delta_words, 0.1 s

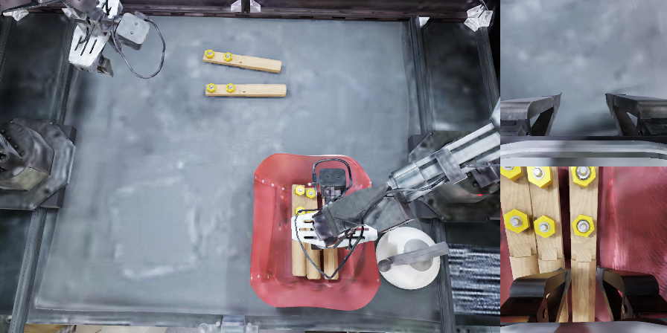R 167 794 98, 14 99 0, 99 -14 -3, 26. L -280 697 450, 10 99 -3, -25 0 -97, 48. Camera 831, 0 95 30, 100 0 0

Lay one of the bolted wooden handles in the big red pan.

R right 1 up 1 tipnear 1 open 15 L tipaway 0
